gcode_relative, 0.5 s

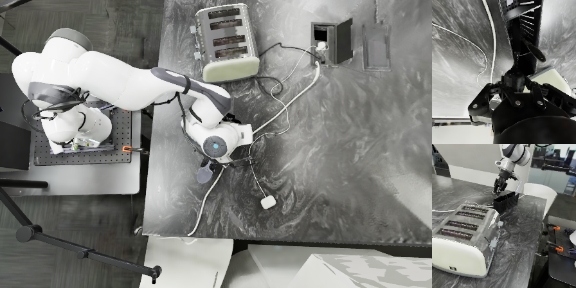R 633 -62 146, 26 38 -89, -72 69 9, 58. Camera 540 -327 1255, 1 17 -99, 100 -4 0

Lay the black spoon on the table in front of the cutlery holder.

G91 G1 X-0.5 Y5.5 Z55.1 A0.0 B0.0 C0.0 S17.1
